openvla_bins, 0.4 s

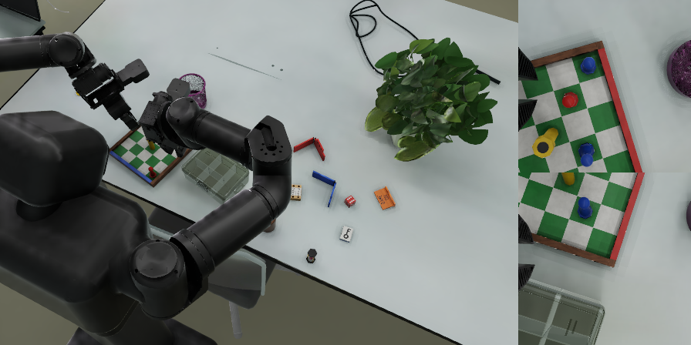R -232 -61 1355, 1 34 94, 94 33 -13, 18. L -368 -144 1421, 18 38 91, 55 73 -41, 17. Camera 1236, 0 -51 -86

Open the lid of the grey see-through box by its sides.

154 147 117 148 115 95 48 143 134 115 146 160 149 48
